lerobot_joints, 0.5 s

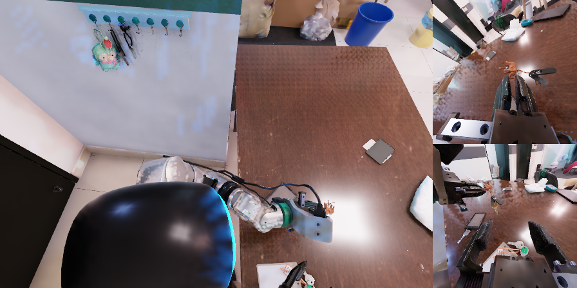R joints -5 -20 -2 -12 23 14 33, 309 -109 111, 79 59 -14, 58 -80 -15, 71. L joints -40 12 -31 -24 -15 75 37, 364 39 141, 93 -2 -36, -21 -84 -50, 10. Camera 84 -14 711, 9 46 -89, 98 -19 0
{"right_j1.pos": -5.1, "right_j2.pos": -20.0, "right_j3.pos": -1.7, "right_j4.pos": -11.8, "right_j5.pos": 23.3, "right_j6.pos": 14.1, "right_j7.pos": 33.3, "right_grip.pos": 100, "left_j1.pos": -39.6, "left_j2.pos": 11.9, "left_j3.pos": -31.3, "left_j4.pos": -23.9, "left_j5.pos": -15.3, "left_j6.pos": 74.9, "left_j7.pos": 36.9, "left_grip.pos": 14}

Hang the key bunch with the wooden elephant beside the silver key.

{"right_j1.pos": -5.1, "right_j2.pos": -20.0, "right_j3.pos": -1.7, "right_j4.pos": -11.8, "right_j5.pos": 23.3, "right_j6.pos": 14.1, "right_j7.pos": 33.3, "right_grip.pos": 100, "left_j1.pos": -36.1, "left_j2.pos": 18.0, "left_j3.pos": -25.0, "left_j4.pos": -39.0, "left_j5.pos": -15.8, "left_j6.pos": 85.3, "left_j7.pos": 37.7, "left_grip.pos": 4}
